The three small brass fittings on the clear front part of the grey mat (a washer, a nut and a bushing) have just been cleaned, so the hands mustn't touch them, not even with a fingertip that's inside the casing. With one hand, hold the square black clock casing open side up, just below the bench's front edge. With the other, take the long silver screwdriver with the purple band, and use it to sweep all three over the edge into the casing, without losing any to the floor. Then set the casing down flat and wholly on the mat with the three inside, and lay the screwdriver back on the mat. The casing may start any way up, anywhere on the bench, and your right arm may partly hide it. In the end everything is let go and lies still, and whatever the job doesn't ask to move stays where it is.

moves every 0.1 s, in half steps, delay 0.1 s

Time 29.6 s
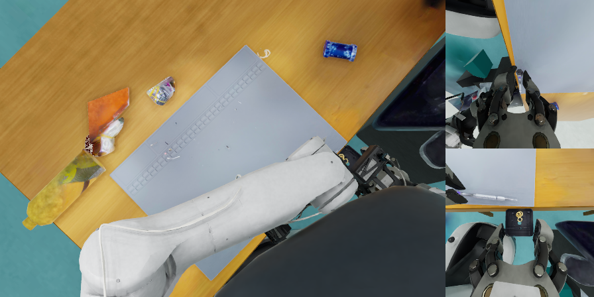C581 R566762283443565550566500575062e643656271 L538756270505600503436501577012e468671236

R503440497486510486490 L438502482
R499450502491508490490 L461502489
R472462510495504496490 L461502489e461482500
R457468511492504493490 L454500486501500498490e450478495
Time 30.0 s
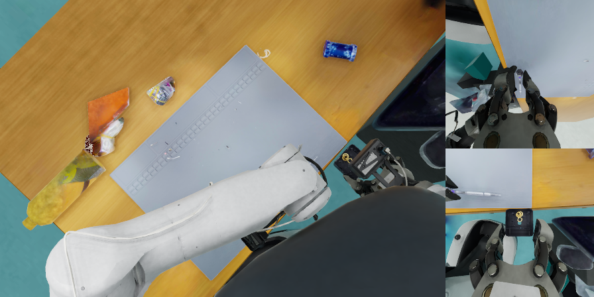C581 R567755283450572548570500572062e645650271 L529756268505600503436501577012e458670234

R441470513 L441502487
R443484514 L451502487
R449496510 L460500486
R449498510 L460500486
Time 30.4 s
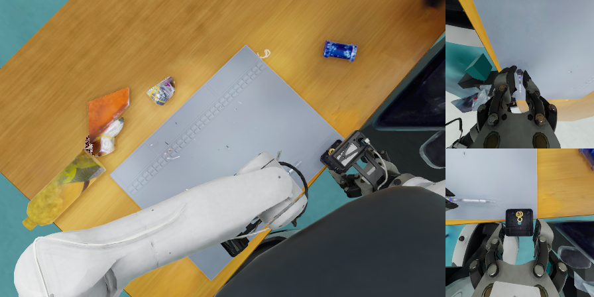C581 R558752285453575547571500571062e643652272 L520755265505600503435501576012e449667232

R449498510 L458502485
R451498510 L458502485
R451498510 L468504489
R458498509 L481506494
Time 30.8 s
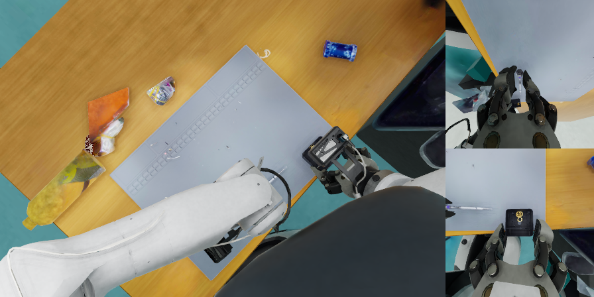C581 R549752286453575547571500571062e639657275 L513756263505600503435501576012e443666229

R467498506e488526497 L489506496
R476504506e494522493 L487508495
R484510502 L483510493e490492498
R487512501 L483510493e488492497
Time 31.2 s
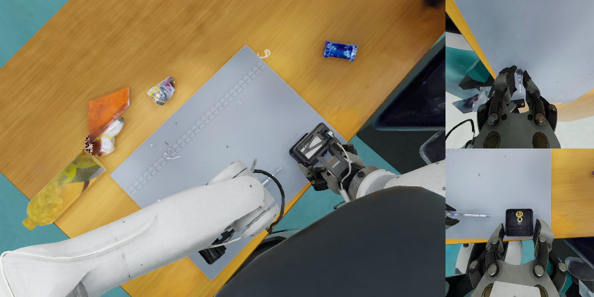C581 R544752288453575547571500571062e637662275 L511757262505600503436501576011e441666228

R487510501 L483508493
R491508501 L487506495
R491506501 L487508495
R490508503 L487508495
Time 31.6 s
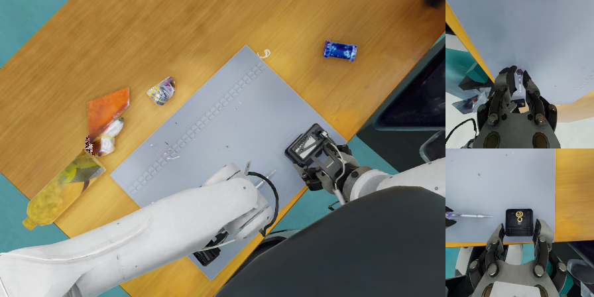C581 R542754288453575547571501571062e635664275 L508758262505600503436501576011e439665227

R488508502 L488508493
R493504501 L494506493
R496502500 L498506495
Re504506491 L500506496
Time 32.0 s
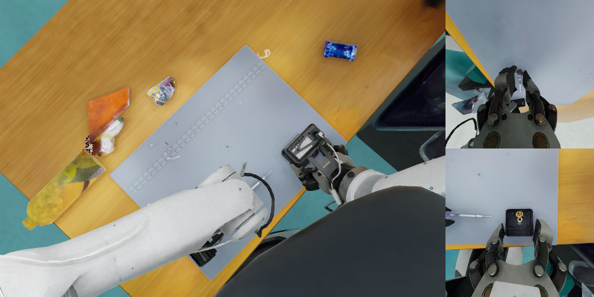C581 R540755288453575547570501571062e634666275 L507759261505600503435501576011e438665227

Re504506491 L500504496
L497504497
L497504497
L499504497
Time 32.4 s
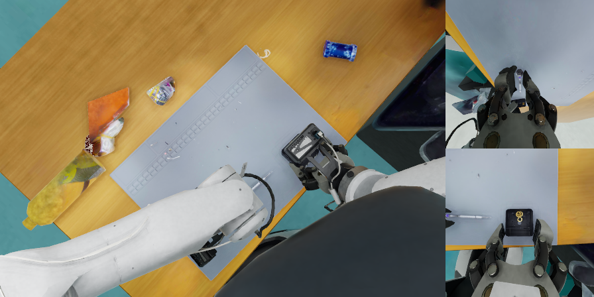C581 R540755288453575547571500571062e635666274 L507759261505600503436501576011e438665227

L499504497
L497504497
L499502497
L499502497
L499502497
L499502497
L499502497
L499502497
L499502497
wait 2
R500500500500500500517 L499502497500500500528
R500500500500500500517 L499500497500500500528
R500500500500500500515 L498500499500500500523
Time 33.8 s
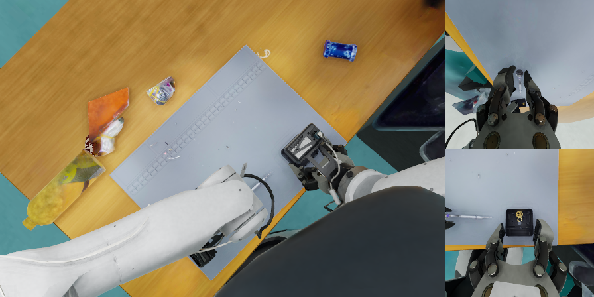C581 R540755288453575547571501571069e635666274 L506759261505600503436501577024e438665226

L500498500500500500506
R500484500 L500482500
R500468500 L499466502
R500446504 L501446507
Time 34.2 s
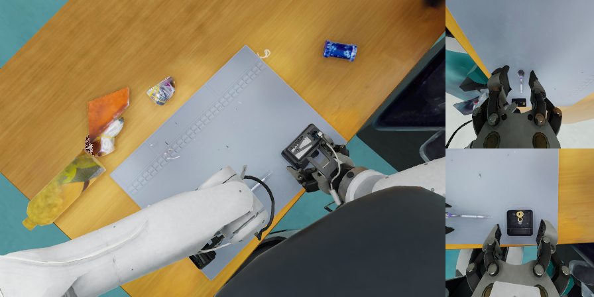C581 R540754288453575546571501571078e635665275 L506758260505600502436501577038e438664227

R500434504 L501434507
R500428504 L501428507
R499428504e521470491 L499426508
R500456504e515484491 L499454508
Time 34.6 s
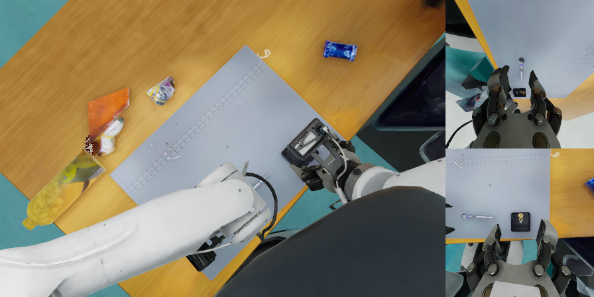C581 R540742288453575546570501571078e638660275 L506746260505600502436501577038e435660227

R502484501 L501482507
R504500500 L499496502
L499496502
L499496502
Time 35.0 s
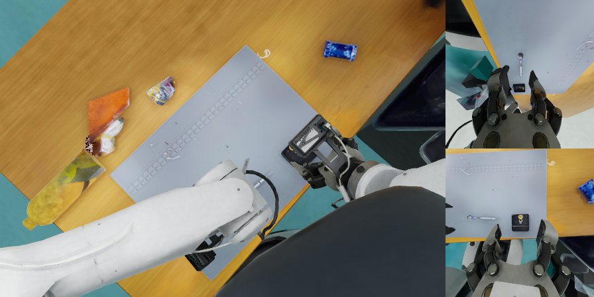C581 R540738288452575547570501571078e640658274 L506742260505600503436501577038e434658228

L499496502
L499496502
L501498503
hold
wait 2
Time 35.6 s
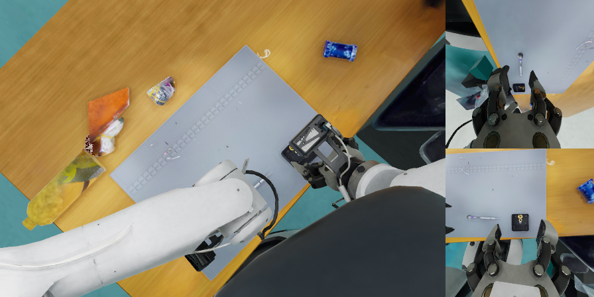C581 R540738288453575547571501571078e640658274 L506742260505600503436501577038e434657228

hold
hold
hold
hold
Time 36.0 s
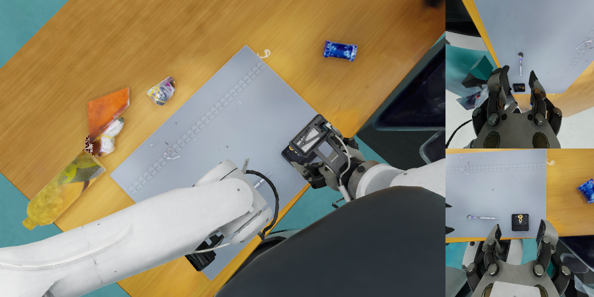C581 R540738288453575547571501571078e640658274 L507742261505600503436501577038e434657228

hold
hold
hold
hold
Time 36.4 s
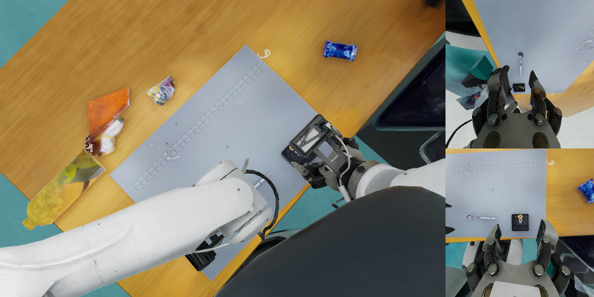C581 R540738288453575547571501571078e640658274 L507742261505600503436501577038e434657228

done
